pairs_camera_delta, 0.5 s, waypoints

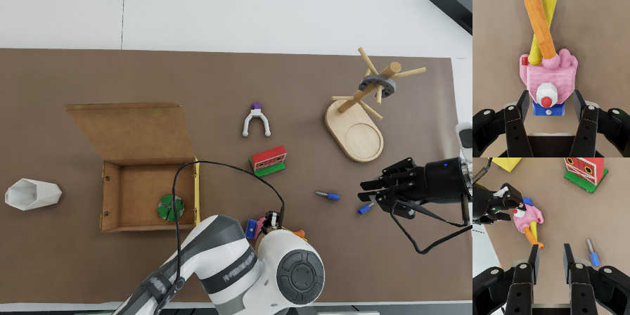R 278 73 513, -60 23 77, 48 -66 57, 28. L 78 214 663, -3 15 99, -19 97 -16, 59. Camera 751, 2 -15 -99

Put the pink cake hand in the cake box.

R: position x=+0 y=+1 z=+0 rotation rx=+0.2 ry=-0.5 rz=+0.1 grip=-1 | L: position x=+6 y=-3 z=+6 rotation rx=-0.1 ry=+0.4 rz=-0.1 grip=+1
